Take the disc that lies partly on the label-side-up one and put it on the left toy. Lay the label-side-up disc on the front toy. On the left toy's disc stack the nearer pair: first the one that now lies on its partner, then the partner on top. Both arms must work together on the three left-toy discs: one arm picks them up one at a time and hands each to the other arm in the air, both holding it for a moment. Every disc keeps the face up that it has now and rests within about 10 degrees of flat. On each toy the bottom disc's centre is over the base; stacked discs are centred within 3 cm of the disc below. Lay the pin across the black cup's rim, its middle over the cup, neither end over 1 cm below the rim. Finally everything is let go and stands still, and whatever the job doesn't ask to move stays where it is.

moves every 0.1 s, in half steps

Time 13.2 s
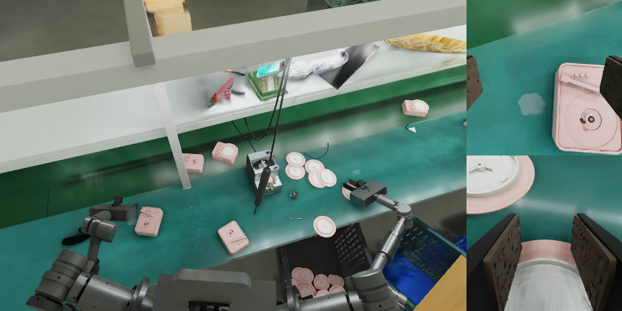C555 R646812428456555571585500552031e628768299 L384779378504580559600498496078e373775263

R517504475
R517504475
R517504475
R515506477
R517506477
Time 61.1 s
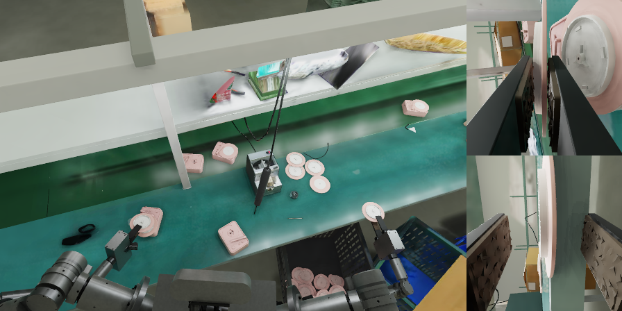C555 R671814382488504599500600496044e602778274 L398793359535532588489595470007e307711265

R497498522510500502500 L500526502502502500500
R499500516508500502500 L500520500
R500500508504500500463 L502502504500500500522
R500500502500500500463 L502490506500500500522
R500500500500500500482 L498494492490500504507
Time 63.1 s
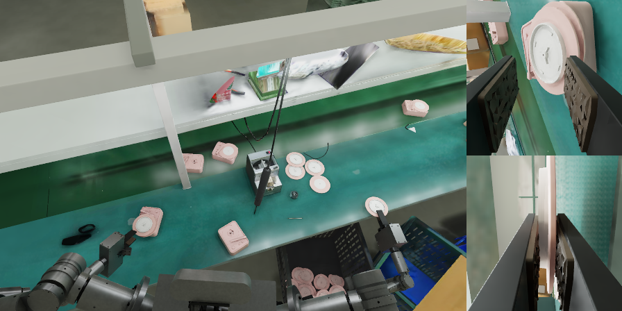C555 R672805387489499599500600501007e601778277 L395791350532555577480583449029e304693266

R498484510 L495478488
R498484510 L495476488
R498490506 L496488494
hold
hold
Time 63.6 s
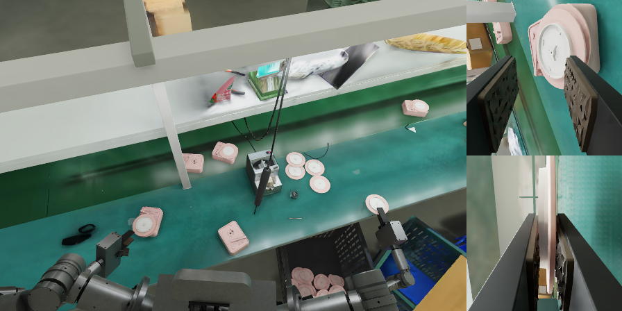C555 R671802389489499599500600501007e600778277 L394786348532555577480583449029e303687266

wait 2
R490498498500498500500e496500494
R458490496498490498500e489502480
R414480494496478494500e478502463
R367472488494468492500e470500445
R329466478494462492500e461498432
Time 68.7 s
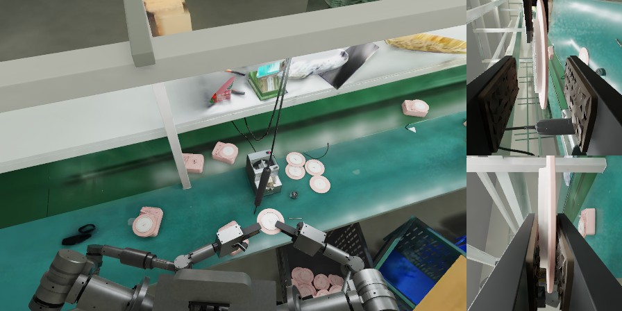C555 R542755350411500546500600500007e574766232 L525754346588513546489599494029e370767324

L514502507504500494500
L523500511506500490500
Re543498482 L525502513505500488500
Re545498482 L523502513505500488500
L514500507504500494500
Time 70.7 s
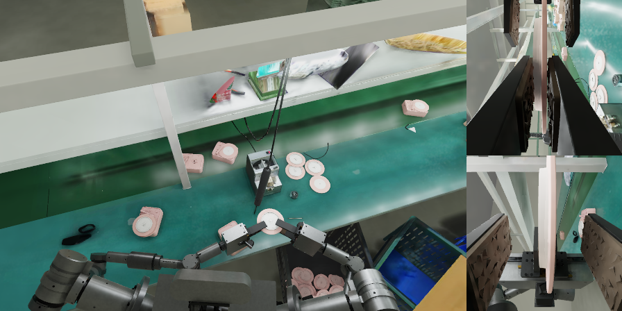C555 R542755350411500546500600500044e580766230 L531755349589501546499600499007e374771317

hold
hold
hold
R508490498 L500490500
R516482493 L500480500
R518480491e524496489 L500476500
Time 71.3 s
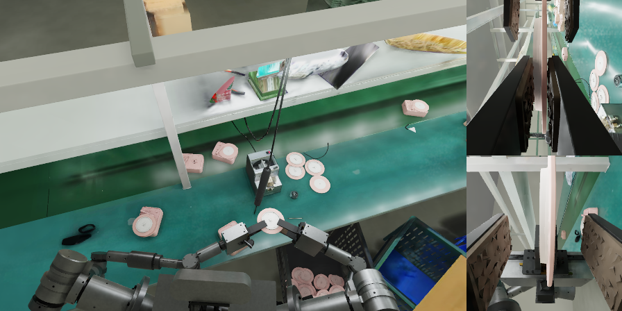C555 R543753349411499546499600500044e581766229 L531752349589501546499600498007e374770319

R518482491e526496489 L500474500
R518482489 L500474500
R518480491 L500474500
R518480491 L500474500
R516480491 L500476500
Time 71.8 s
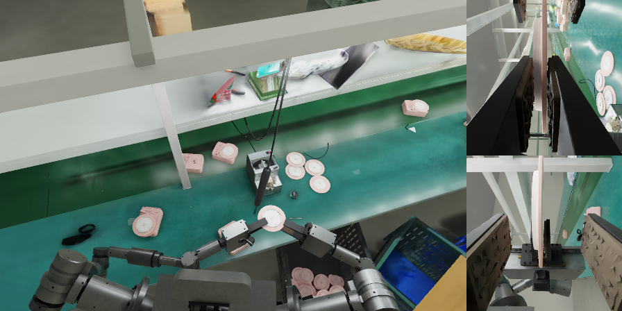C555 R547748347411499546499600500044e586765228 L531746349589501546499600498007e376769322

R508490496 L500486500
L500496500
hold
hold
L490510508498498502500e492500498
L455538534494488504500e463496490
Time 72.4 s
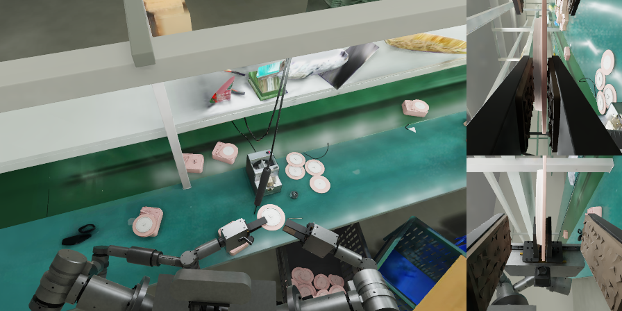C555 R549746346411499546499600501044e586765228 L529746351588502548499600497007e373768322

L409574566490478506500e425492477
L360604584486468511500e390482463
L318622586485462513500e368468448
L279630576485458513500e349448435
L254624555487458515500e344424425
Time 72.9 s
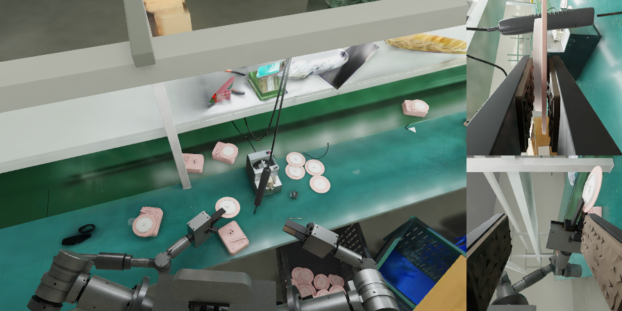C555 R549746346411499546499600501044e586765228 L484775371567517572493598482007e343758310

L237606530489458517500e346400419
L240582502491462514500e362380420
L253560477493470514500e379362425
L280534460495476512500e401354436
L310512451496482510500e424354449
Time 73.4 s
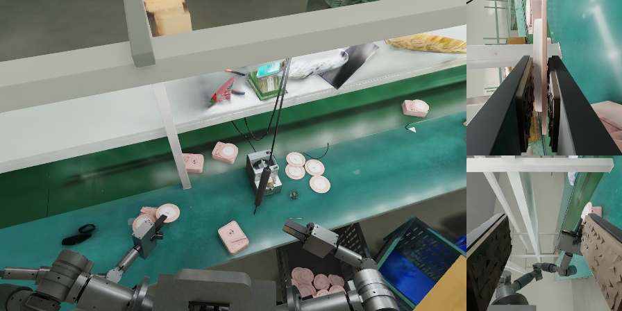C555 R549746346411499546499600501044e586765228 L420790368541529587491596473007e311727292

L347496447496488508500e446366464
L382488451496494506500e463382476
L420490464496498504500e479412487
L457494476e490450494
L484498491e498482498
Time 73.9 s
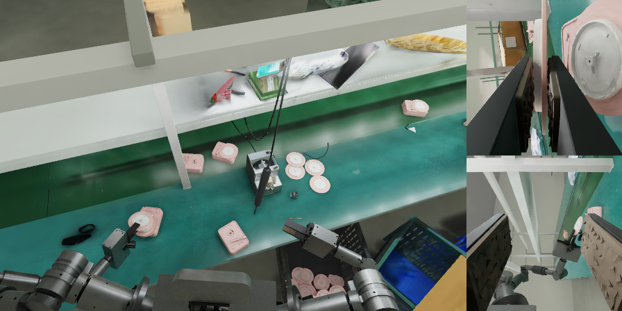C555 R549746346411499546499600501044e587765228 L397788359536532588489595470007e303703287

hold
hold
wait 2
R494504498502498496500e506502502
R478516497508490490500e521510515
R458532496517478481500e540522536
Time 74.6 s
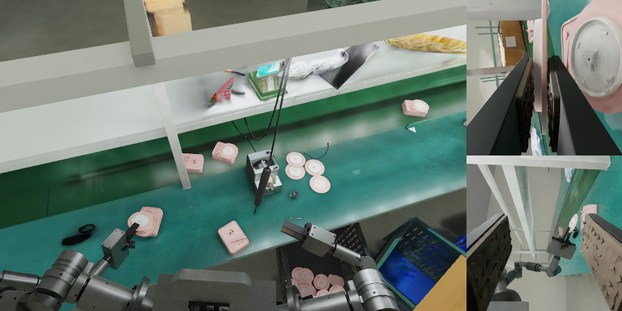C555 R546749346409502541505600505044e590767231 L397788359536532588489595470007e303703287

R440548493527466471500e561532557
R434564491534458462500e576536577
R437582489542450456500e584534596
R452600492548444450500e591528616
R472614501554440444500e596518634
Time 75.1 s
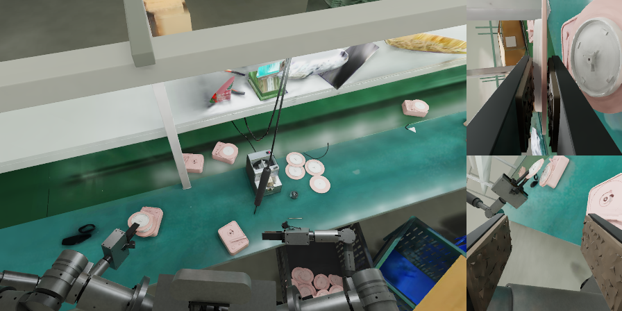C555 R530771343406533504530581550044e610774254 L397788359536532588489595470007e303703287

R501620516555438441500e593504644
R534620539555438437500e587488652
R567614561553438436500e583472652
R592594582549442438500e573458645
R611570599545448440500e562446631
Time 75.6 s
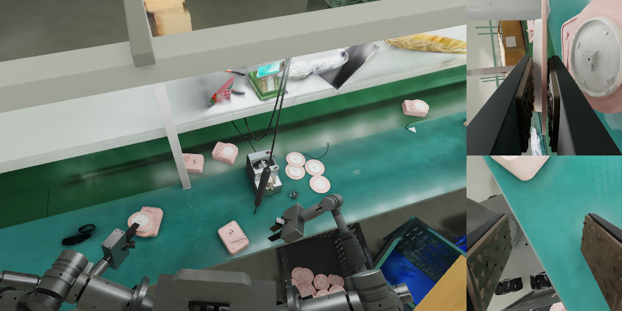C555 R546801357444582488519527594044e632768292 L397788359536532588489595470007e303703287

R623546609540456444500e555440616
R621522607532464451500e544440598
R608506593524472457500e534444579
R581494572517482469500e523456557
R546492542509490484500e511476530
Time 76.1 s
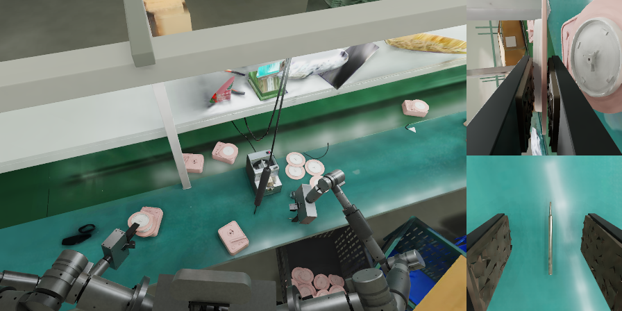C555 R572805380481598499497500600044e641755313 L397788359536532588489595470007e303703287

R519496517504496494500e505490514
R502500504
hold
hold
hold
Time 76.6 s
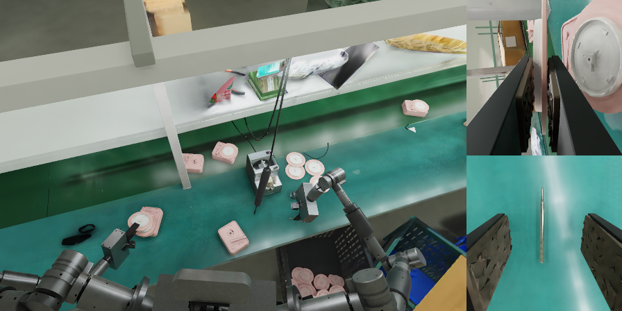C555 R574805381483598499496500600044e642754314 L397788359536532588489595470007e303703287

R502512498500502496476 L500508500
R504524498500502490476 L500518500
R502526498500500490492 L500520500
R502526498502500490500 L502520500
R502528498502502490500 L502520500
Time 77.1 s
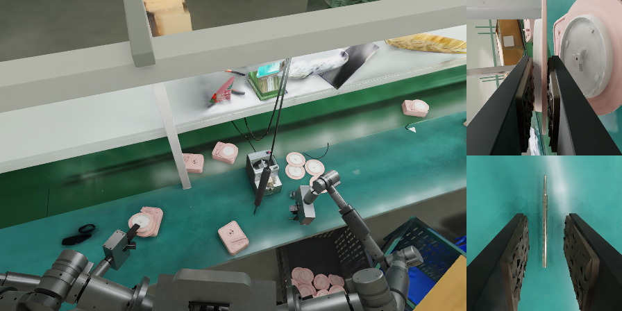C555 R575811381491600500497500600021e641755315 L397792359535532588489595470007e303706287

R502528498500502492500 L502520500
R502526498500502492500 L502518500500498500500
R502514500500500494484 L502504504500498500523
R498502500500500498484 L502490506500500500523
L498496492488500505507
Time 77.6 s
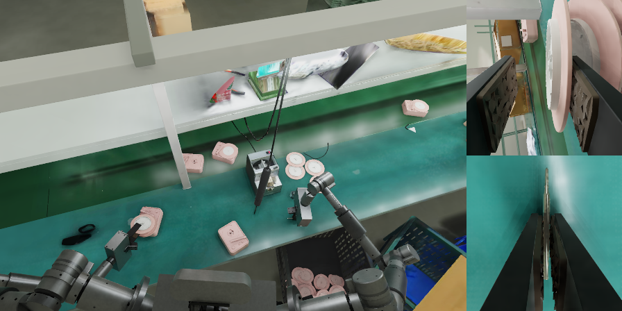C555 R575815381496600500498500600003e639756315 L398794359535534587489594468030e304708287

L491504480478500509500
L491504480480500509500
L489506478480500509500
L489506474476500509500
L491504478480500509500
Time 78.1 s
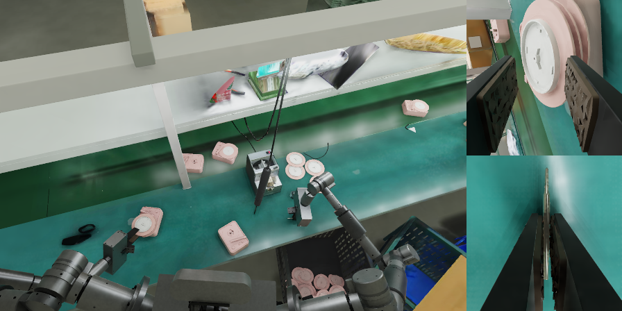C555 R575815381496600500498500600003e639756315 L395795353531553579481585450030e302697288

R502488500 L491494484490500504540
R500476500 L493484486498500500540
R500472500 L493480488500500500528
R500472502 L493480488500500500508
R500472502 L495480488
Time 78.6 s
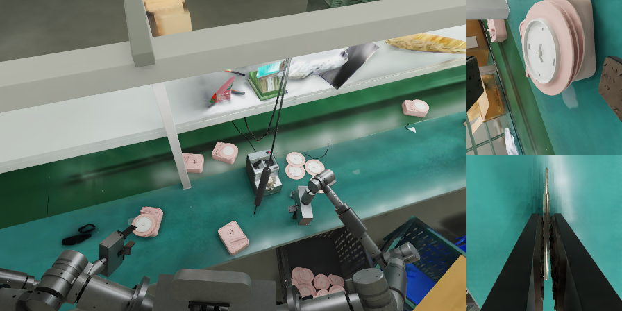C555 R575810380496600499498501600003e639755317 L394791350531555577480583448077e302689288

R500472500 L495482486
R500480500 L496486490
R500492502 L496490492
L496490494
L498490494
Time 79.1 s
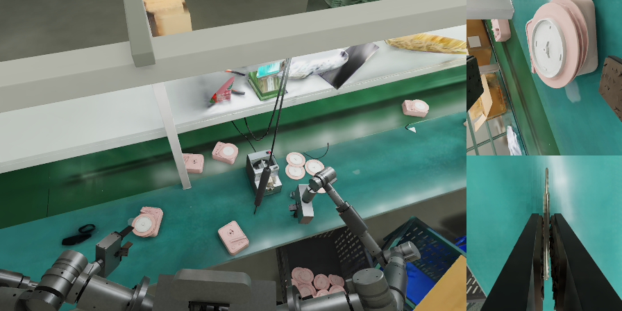C555 R575807380496600499498501600003e639754318 L393787348531555577480583449077e302684289

L498490494
L498490494
L498492494
L498494494
L498494496
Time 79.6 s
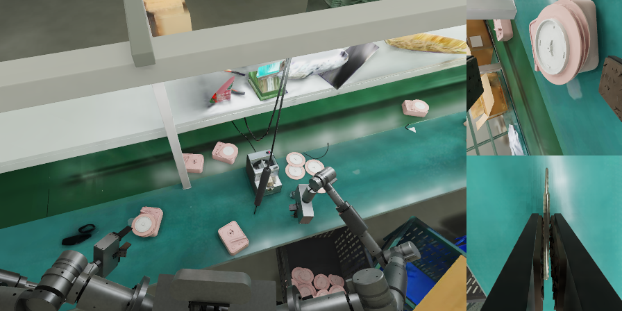C555 R575807380496600499498501600003e639754318 L392785347531555577480583449077e302681289

L498494496
L498496496
L498496498
L498496498
L500496498
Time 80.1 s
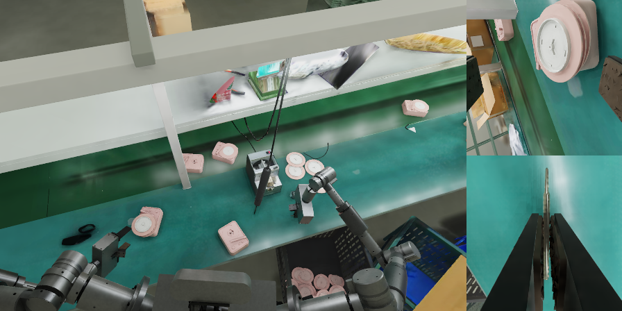C555 R575807380496600499498501600003e639754318 L392783346531555577480583449077e302679290

L500496496
L498494496
L498496498
L498496498
L500496496
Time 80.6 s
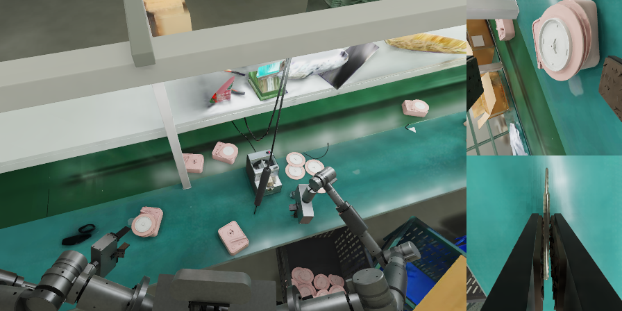C555 R575807380496600499498501600003e639754318 L392782345531555578480583449077e303678290

L500496496
L498496498
hold
hold
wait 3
R501498518500502500500e496498508
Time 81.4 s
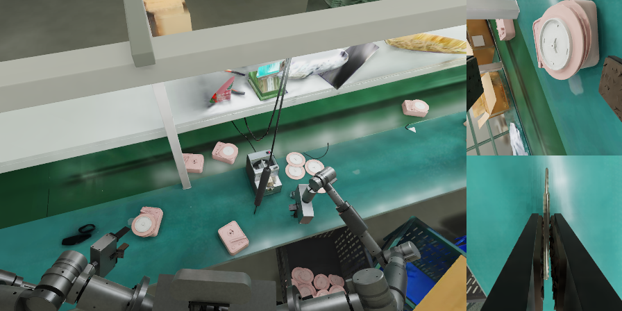C555 R575806381496600499498501600003e638753319 L391782345531555577480583449077e303677290

R505496564500510500500e482490535
R509494610502518500500e465482560
R512488628502522500500e455474572
R509486610500520500500e457472566
R503488570500512500500e470480543
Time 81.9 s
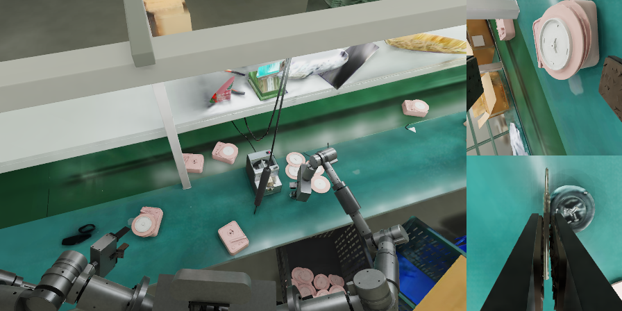C555 R578804405496600500514500599003e631749332 L391782345531555577480583449077e303677290

R499494526e487492519
R498498506
hold
hold
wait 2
R498512502
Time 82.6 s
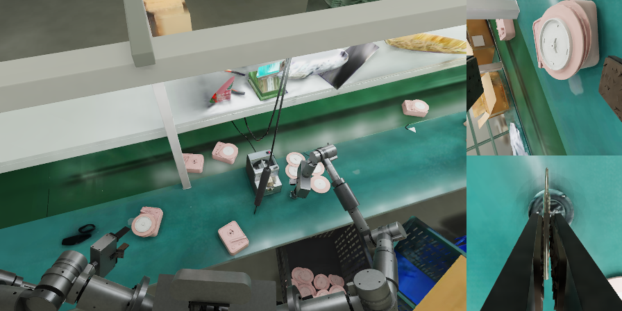C555 R578804410496600501515500599003e629747335 L391782345531555577480583449077e303677290

R494522504
R494526504
R494526504
R496516502
R498506502498500500513
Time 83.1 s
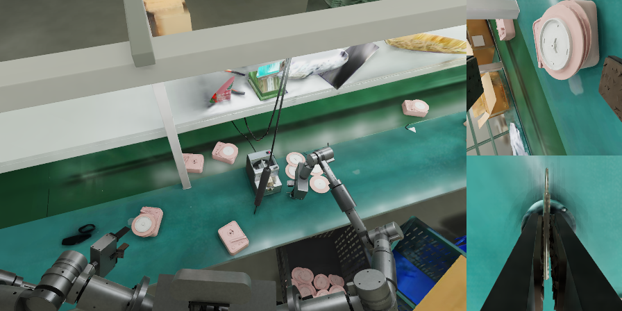C555 R576809410496600501515500599003e627749334 L391782345531555577480583449077e303677290

R500500502498500500513
R500500500
hold
hold
hold
R500488500500500500514
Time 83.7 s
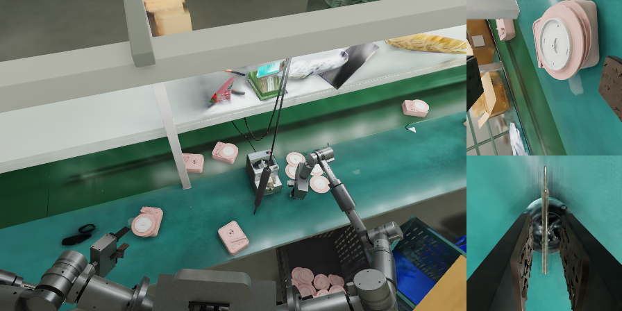C555 R577809410496600499515501599021e627749335 L391782345531555577480583449077e303677290

R500476500500500500514
R500472500
R500472500
R500472500
R500472500
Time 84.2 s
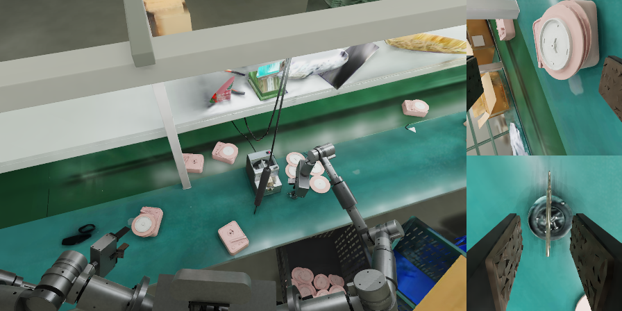C555 R576803410496600499515501599029e628747336 L391782345531555577480583449077e303677290

R500472500
R500472502
R500484502
R500496500
hold
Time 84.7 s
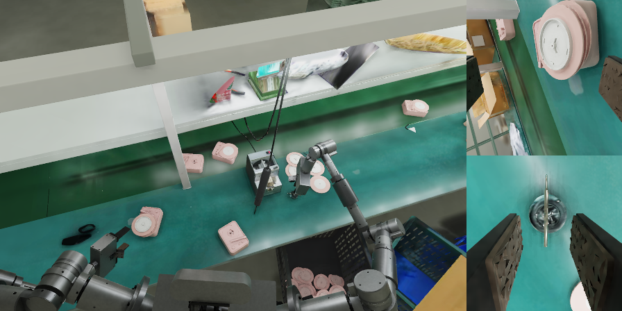C555 R576798410496600500515501599029e628746336 L391782345531555577480583449077e303677290

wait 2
R498504506504508504500e502508490
R495516524513528515500e505528468
R500528548521552529500e505550442
R523530563528572537500e504564418
R565524571530588541500e505568398
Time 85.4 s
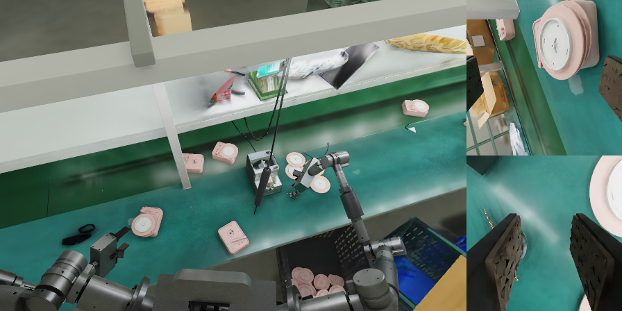C555 R577801421480596520551493586029e629754326 L391782345531555577480583449077e303677290

R607518569530592541500e503562392
R643512554528588535500e503552394
R639508530521570525500e502536414
R595506510513544513500e499520444
R538504500504516504500e499508478
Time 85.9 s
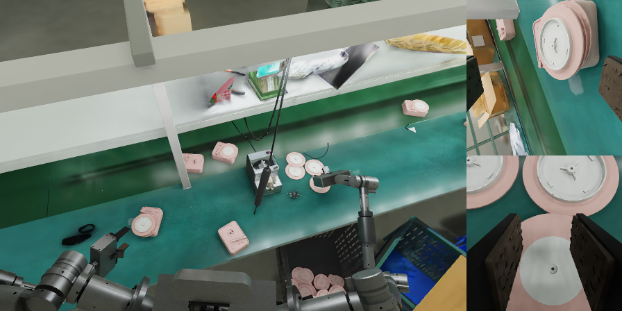C555 R609804433483582555595500530029e629766302 L391782345531555577480583449077e303677290

R506502500
hold
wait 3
R500506504516502505500
R502514510530504509500
R504522508531504511500
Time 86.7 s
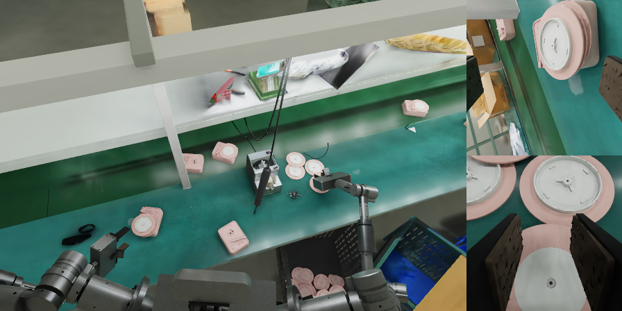C555 R609805435480572567596499529029e627769295 L391782345531555577480583449077e303677290

R502522506531502513500
R502524502520502509500
R502528502510502504500
R502530502508502502500
R500526502508502504500
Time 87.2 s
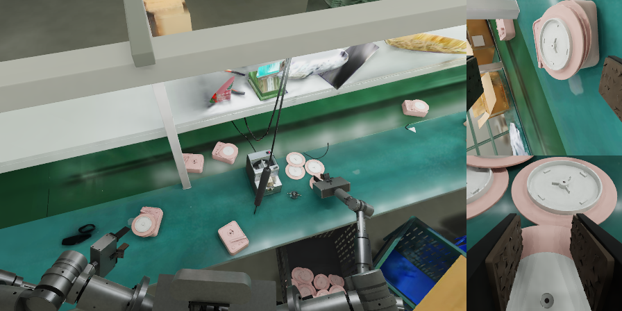C555 R609811437478558578596500528029e623773286 L391782345531555577480583449077e303677290

R500520500506500504500
R501508488
R507506476
R509506470
R509508470
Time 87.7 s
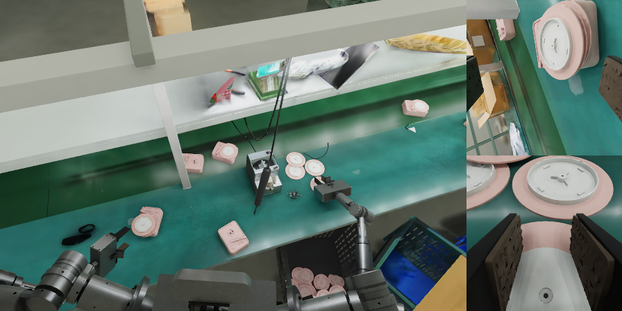C555 R611811433477555580596500528029e623773281 L391782345531555577480583449077e303677290

R509508470
R509506470
R505506478
R505506478
R507506474
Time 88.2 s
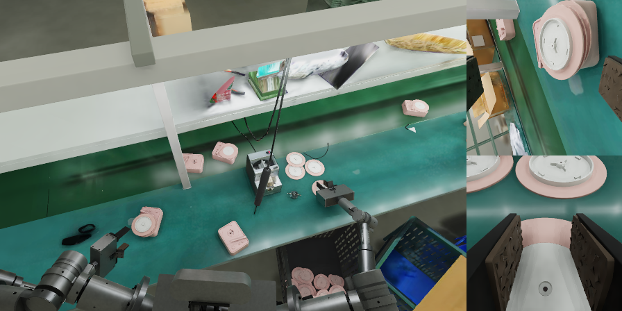C555 R612811427477555580596500528029e624773274 L391782345531555577480583449077e303677290

R509508470
R509508470
R509506470
R509506470
R507508478
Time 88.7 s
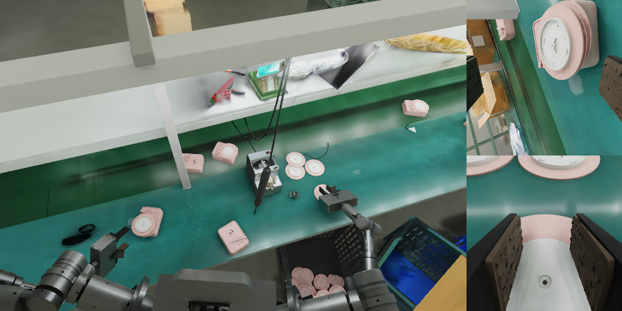C555 R614811420477555580596500528029e625772268 L391782345531555577480583449077e303677290

R505508478
R507506472
R509506470
R509506470
R509506470
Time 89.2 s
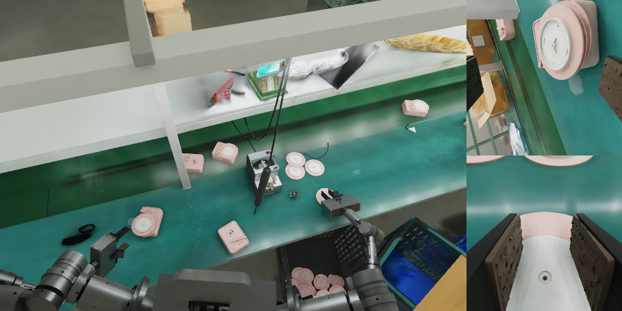C555 R616811414477555580596500528029e625771262 L391782345531555577480583449077e303677290

R509506470
R505508478
R505508478
R507506472
R509506470
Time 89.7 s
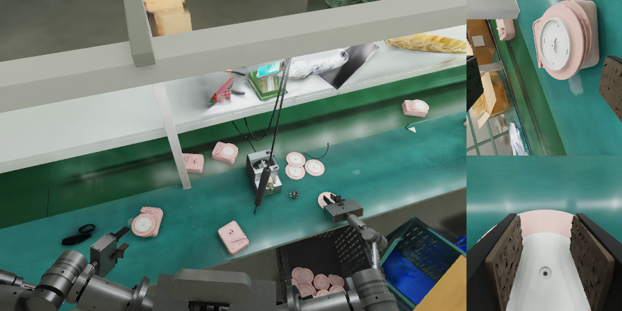C555 R618811408477555580596500528029e625770256 L391782345531555577480583449077e303677290

R509508470
R509506472
R507506474
R505508476
R505506478
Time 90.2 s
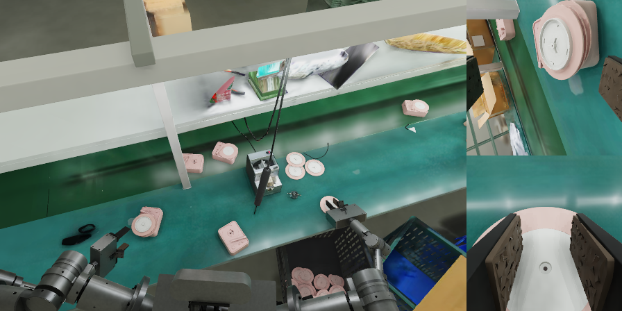C555 R619811402477555580596500528029e625768250 L391782345531555577480583449077e303677290

R505506480
R505508482
R505508482
R503506484
R503506486
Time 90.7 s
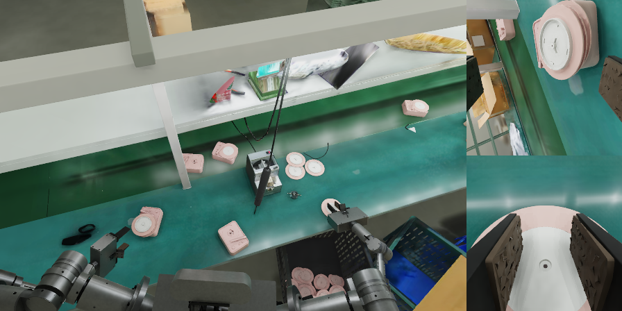C555 R621811398477555580596500528029e625767246 L391782345531555577480583449077e303677290

R503506488
R503506488
R503506488
R503506488
R501506488
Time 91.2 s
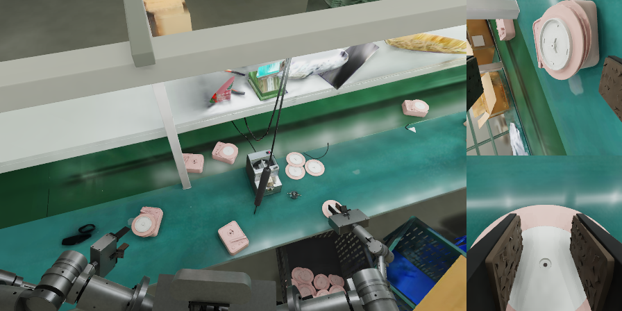C555 R621811395477555580596500528029e625766244 L391782345531555577480583449077e303677290

R502508490
R504506490
R503506488
R501506488
R501506488
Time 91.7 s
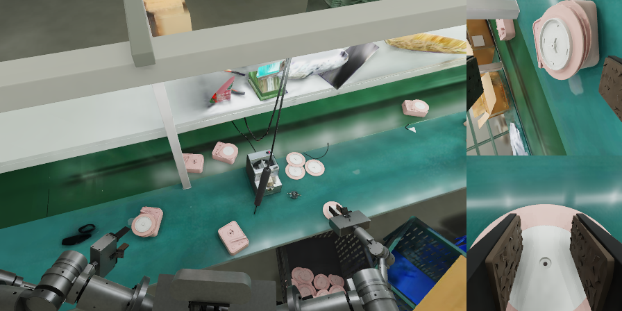C555 R622811393477555580596500528029e625765242 L391782345531555577480583449077e303677290

R501506488
R502506490
R502508494
R502506496
R500506496
R500506496
R500506496
R500506496
R502506496
R502506496
R500506498
R500506498
R500506496
R500506496
R500506496
R503506486
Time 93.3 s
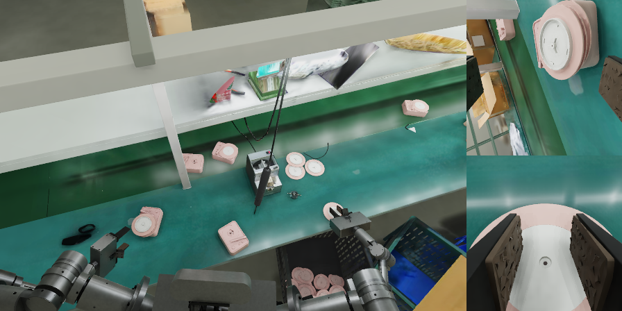C555 R622811392477555580596500528029e625765240 L391782345531555577480583449077e303677290

R507506474
R509508468
R509506470
R507506474
R507506474
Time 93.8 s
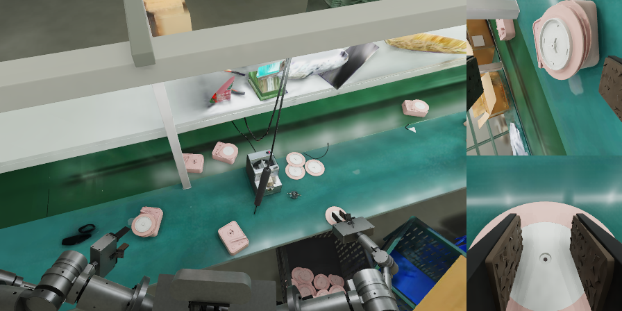C555 R624811386477555580596500528029e624762235 L391782345531555577480583448077e303677290

R509506470
R509508470
R509508470
R507506474
R503508484
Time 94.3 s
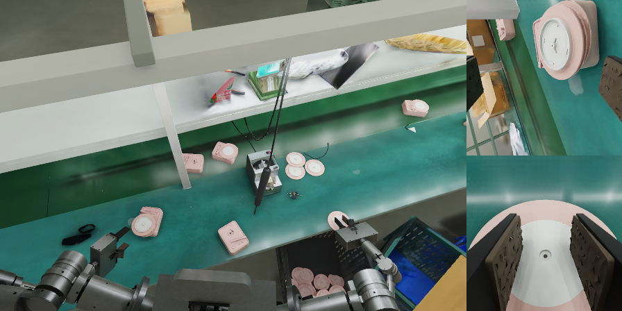C555 R626811380477555580596500528029e623760230 L391782345531555577480583448077e303677290

R502508492
R500494496
R500482496
R500478496
R500482498
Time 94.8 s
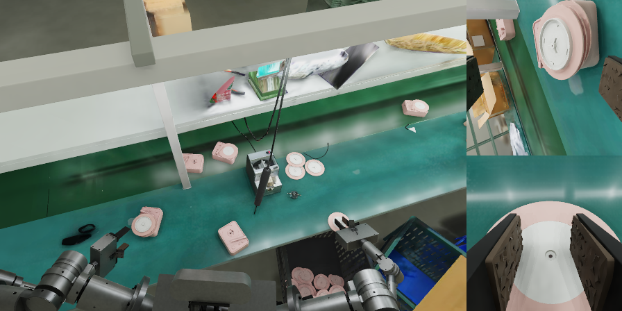C555 R625809378476557579596501528029e623758228 L391782345531555577480583448077e303677290

R504486490
R507484482
R507482480
R507482480
R507482480
